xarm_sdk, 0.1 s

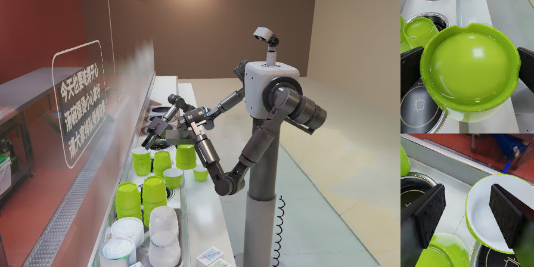R 623 -198 303, 64 32 -70, 45 -90 0, 42. L 409 4 376, -8 -76 -64, -99 11 0, 83. Camera 486 1497 989, -9 -93 -34, -99 10 0
right.set_servo_cartesian([622.6, -198.2, 302.5, -180.0, -45.3, 26.5])
right.set_gripper_position(380)
left.set_servo_cartesian([408.7, 4.0, 376.4, 179.8, -50.1, -96.0])
left.set_gripper_position(751)

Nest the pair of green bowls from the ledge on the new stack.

right.set_servo_cartesian([622.7, -198.2, 302.7, -180.0, -45.3, 26.5])
right.set_gripper_position(382)
left.set_servo_cartesian([442.6, 46.9, 410.1, 179.6, -50.1, -94.2])
left.set_gripper_position(377)
